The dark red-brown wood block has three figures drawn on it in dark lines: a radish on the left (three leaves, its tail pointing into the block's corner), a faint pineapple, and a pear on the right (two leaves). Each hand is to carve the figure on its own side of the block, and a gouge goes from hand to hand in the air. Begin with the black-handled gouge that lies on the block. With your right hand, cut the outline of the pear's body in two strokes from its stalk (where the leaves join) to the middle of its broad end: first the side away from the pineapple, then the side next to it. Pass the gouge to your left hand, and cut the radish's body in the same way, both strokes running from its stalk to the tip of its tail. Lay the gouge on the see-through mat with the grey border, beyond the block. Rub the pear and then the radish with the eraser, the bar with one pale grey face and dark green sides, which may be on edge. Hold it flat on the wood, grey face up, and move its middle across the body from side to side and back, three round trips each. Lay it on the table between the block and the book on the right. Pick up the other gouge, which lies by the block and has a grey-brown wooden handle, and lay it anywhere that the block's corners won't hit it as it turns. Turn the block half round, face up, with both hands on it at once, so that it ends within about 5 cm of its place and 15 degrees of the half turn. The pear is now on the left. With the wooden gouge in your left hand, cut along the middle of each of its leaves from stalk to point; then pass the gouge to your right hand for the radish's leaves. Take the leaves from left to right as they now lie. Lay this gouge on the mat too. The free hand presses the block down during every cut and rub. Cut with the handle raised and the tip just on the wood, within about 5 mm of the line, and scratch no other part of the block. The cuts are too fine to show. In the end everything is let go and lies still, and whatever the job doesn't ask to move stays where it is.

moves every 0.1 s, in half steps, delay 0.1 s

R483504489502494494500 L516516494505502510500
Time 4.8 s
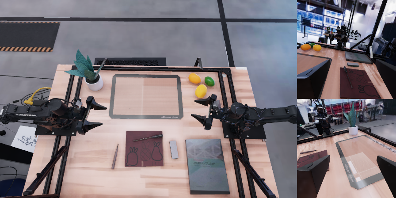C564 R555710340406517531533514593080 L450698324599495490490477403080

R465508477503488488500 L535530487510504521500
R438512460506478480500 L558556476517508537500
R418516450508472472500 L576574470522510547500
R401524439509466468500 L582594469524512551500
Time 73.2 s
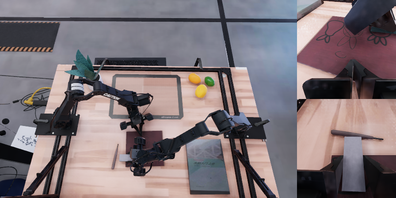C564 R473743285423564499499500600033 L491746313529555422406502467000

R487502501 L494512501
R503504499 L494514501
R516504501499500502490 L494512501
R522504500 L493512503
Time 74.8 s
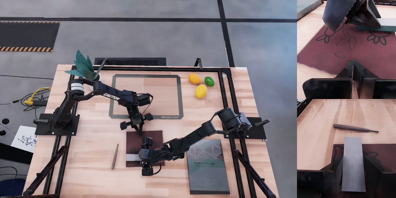C564 R482742285419559499499500600033 L491746313529555422406502467000

R518506502 L494512501
R512506500 L493514500
R506506499 L494512501
R503506499 L493512500
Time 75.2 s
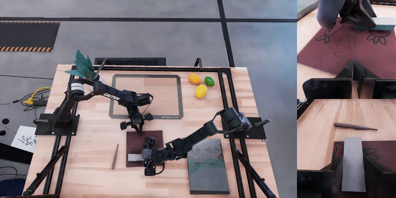C564 R485742286418557499499500600033 L491746313529555422406502467000

R504506500 L493512503
R504506500 L493512503
R503506502 L494512501
R503506502 L494512501
R503506499 L494512501
R504508500 L493512503
R503506499 L493512503
R503506499 L494512501
R503506502 L494512501
R503506499 L494512501
R503506499 L493512503
R503506499 L493514503
R504506500 L494512501
R503506499 L494512501
R504508500 L494512501
R502506501 L493512500
R504508500 L493514500
R503506499 L494512501
R503506499 L493512503
R503506499 L494512501
R503506502 L494512501
R503506499 L494512501
R503488499 L492490505
R504470500 L488470507
R518466505502486497490 L487448509503492509514
R529464502503474499490 L489430502503488514505
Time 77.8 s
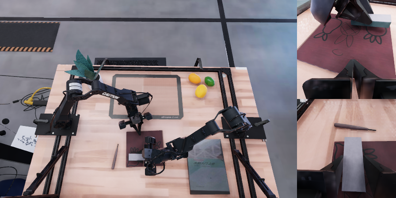C564 R486739286419559498498500600033 L489744314527558423406499466001

R552486507505452496490 L485454490508470531505
R568500508506438494490 L478482479513454546500
R576504511506432494490 L476498470513446554505
R577504509508432495490 L477498473513446554500
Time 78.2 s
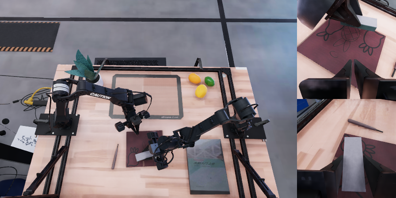C564 R496736287426561473464498593033 L486737312528570434419481445005

R578502512508432495490 L473498471512446555505
R581502511506432494490 L473496471515446555500
R581502511506432494490 L473496471515448555505
R578502512506432494490 L473496471515448555500
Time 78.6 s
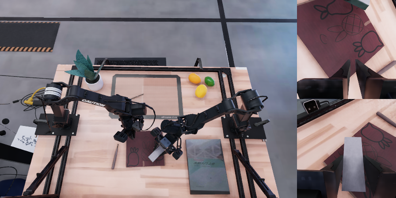C564 R511736289448565445426497567033 L480737307518586452455464418010

R578502515506434494490 L472496470513446554505
R580500513506434494490 L471496472514446552500
R575500513506436494490 L472498470515442540506
R570500514506440494490 L473500471517440532500
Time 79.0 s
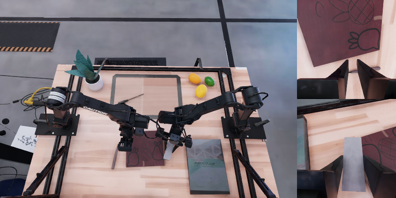C564 R526735292479569431404498527033 L474736301500594466502466406015

R548516510504458498490 L474502469520434517506
R529532507501476498490 L476500468523432505500
R509542504501492498490 L473502468527430498505
R504540500 L474502469530430493500
